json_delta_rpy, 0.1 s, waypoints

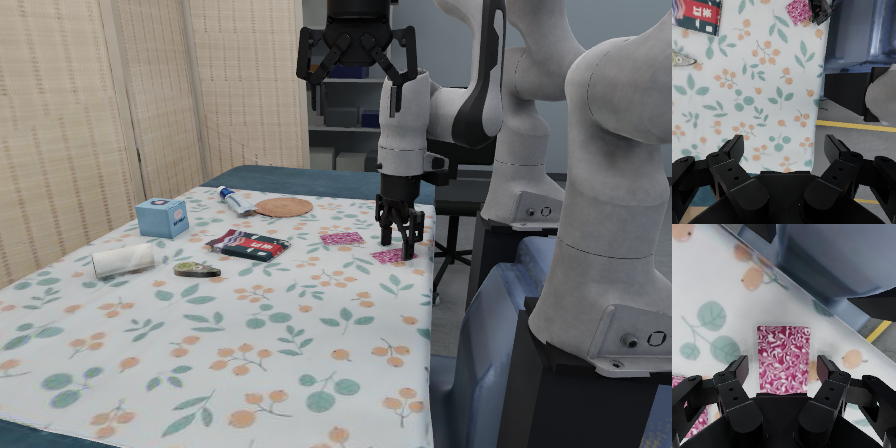R 270 10 19, 0 0 -100, -55 83 0, 72. L 326 259 307, 0 2 -100, -100 0 0, 85. Camera 258 839 371, 15 -93 -35, -99 -16 0

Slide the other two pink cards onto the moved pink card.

{"right": {"position": {"x": 37.5, "y": -21.1, "z": 7.1}, "rotation": {"roll": 0.2, "pitch": 0.2, "yaw": -0.6}, "grip": 1.00}}
